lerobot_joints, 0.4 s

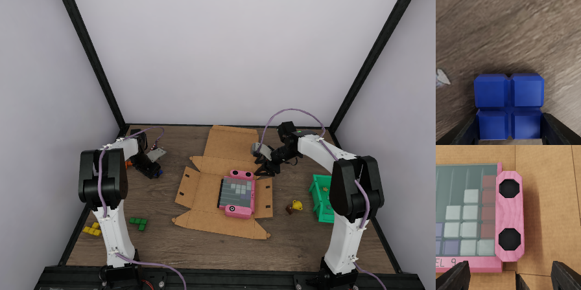R joints 12 113 88 -49 -36 -65, 397 -116 103, 8 62 -78, 99 -14 0, 55. L joints 7 118 82 -45 10 40, 417 333 17, 19 -14 -97, -55 -83 2, 42. Camera -130 48 804, 68 0 -73, 2 -100 1
{"right_j1.pos": 12.3, "right_j2.pos": 113.3, "right_j3.pos": 88.2, "right_j4.pos": -49.2, "right_j5.pos": -35.9, "right_j6.pos": -65.3, "right_grip.pos": 63, "left_j1.pos": 6.8, "left_j2.pos": 118.2, "left_j3.pos": 82.5, "left_j4.pos": -44.5, "left_j5.pos": 9.9, "left_j6.pos": 40.5, "left_grip.pos": 47}

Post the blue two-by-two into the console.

{"right_j1.pos": 12.3, "right_j2.pos": 113.3, "right_j3.pos": 88.2, "right_j4.pos": -49.2, "right_j5.pos": -35.9, "right_j6.pos": -65.3, "right_grip.pos": 64, "left_j1.pos": 0.0, "left_j2.pos": 108.1, "left_j3.pos": 82.7, "left_j4.pos": -55.4, "left_j5.pos": 10.7, "left_j6.pos": 45.6, "left_grip.pos": 41}
